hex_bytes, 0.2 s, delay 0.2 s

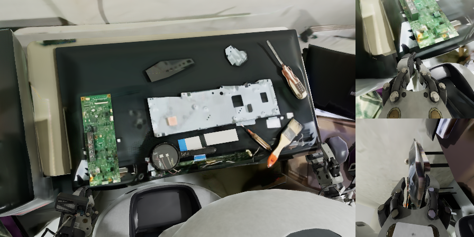R 596 880 96, -23 7 97, 3 100 -7, 50. L -81 903 -31, 16 53 83, 98 0 -19, 0. Camera 911, 18 97 19, 98 -18 0

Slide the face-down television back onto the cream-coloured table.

7E27EF81280380C7FFE8880B7D081A800800800FFF
